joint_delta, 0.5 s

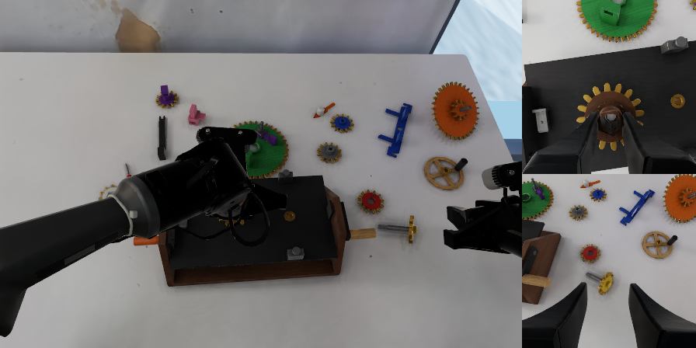R joints -25 52 -35 35 50 -56, 236 -313 197, 65 14 -75, 20 -98 0, 39. L joints -51 98 -73 16 55 -53, 280 32 139, 33 -4 -94, -10 -100 0, 24. Camera 2 4 683, 52 -3 -85, -2 -100 2

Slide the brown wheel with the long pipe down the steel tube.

R500500500500500500501 L497507506499496498490
